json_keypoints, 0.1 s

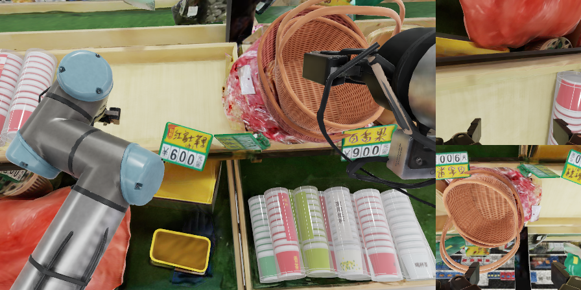R 395 -165 807, 85 0 -53, 0 100 0, 88. L 579 317 511, 45 40 -80, -8 91 41, 88. Camera 94 21 1046, 59 -3 -81, -6 -100 0
{"right": {"points": [293.3, -164.8, 870.9, 395.1, -218.3, 807.2, 394.9, -110.8, 807.2]}, "left": {"points": [524.6, 269.2, 607.4, 574.5, 365.6, 533.2, 582.8, 267.7, 489.5]}}

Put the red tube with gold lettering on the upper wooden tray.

{"right": {"points": [293.4, -164.8, 870.8, 395.2, -218.4, 807.1, 395.0, -110.8, 807.1]}, "left": {"points": [445.6, 205.7, 561.4, 495.7, 300.6, 485.4, 504.1, 201.8, 443.7]}}
